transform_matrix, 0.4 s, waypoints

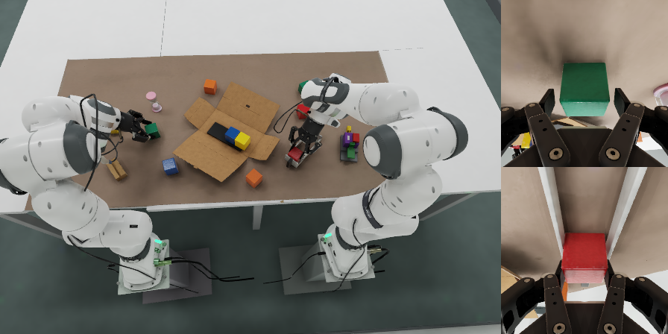R 328 -231 42, -45 42 -79, -68 -74 0, 50. L 473 379 34, 18 -59 -79, 96 29 0, 74. Camera -234 -6 1111, 43 -3 -90, -5 -100 1
right matrix: 0.580 -0.677 -0.453 0.328 -0.533 -0.736 0.417 -0.231 -0.616 -0.001 -0.788 0.042; gripper: 0.050
left matrix: -0.230 0.956 0.184 0.473 0.753 0.295 -0.588 0.379 -0.616 0.003 -0.788 0.034; gripper: 0.074

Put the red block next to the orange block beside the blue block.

right matrix: 0.571 -0.690 -0.444 0.320 -0.545 -0.724 0.424 -0.222 -0.614 0.000 -0.789 0.102; gripper: 0.009
left matrix: -0.229 0.956 0.185 0.473 0.753 0.294 -0.589 0.379 -0.617 0.004 -0.787 0.034
